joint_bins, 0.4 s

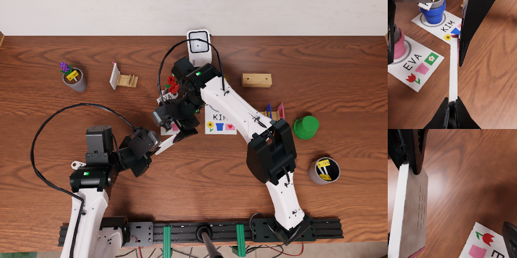R joints 35 131 117 -74 -42 -85, 302 101 147, -38 55 -74, 84 54 -3, 84. L joints 1 56 34 -34 43 44, 237 138 166, 42 -67 -62, -84 -55 3, 6. Camera 32 51 926, 33 -3 -94, -2 -100 3

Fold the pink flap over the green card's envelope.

105 117 114 129 127 126 245 127 127 127 128 127 127 0
